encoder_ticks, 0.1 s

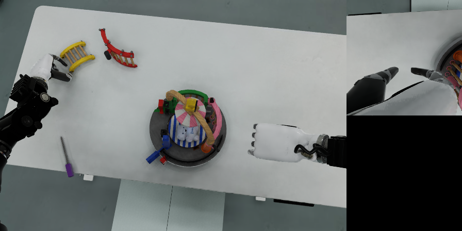R joints 134 -44 -74 106 -108 -30 27, 304 -215 109, -7 -9 -99, 8 99 -9, 21, tips -25 137 200, -32 175 214, -39 127 163, -60 130 156, -82 134 150. L joints -46 31 -22 -41 60 9 20, 557 398 -19, 44 -50 -75, 76 65 0, 28, tips 28 115 189, 30 178 200, 37 127 148, 58 132 142, 80 136 135. Camera 184 -1 773, 29 4 -96, 9 -100 -1
3574,1546,1205,3250,820,1711,2359,21,-25,137,200,-32,175,214,-39,127,163,-60,130,156,-82,134,150,1521,2396,1796,1587,2725,2152,2273,28,28,115,189,30,178,200,37,127,148,58,132,142,80,136,135

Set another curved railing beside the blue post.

3574,1546,1205,3250,820,1711,2359,25,-25,137,200,-32,174,214,-39,127,163,-60,130,156,-82,134,150,1517,2379,1798,1610,2728,2150,2264,33,28,115,189,30,178,200,37,127,148,58,132,142,80,136,135
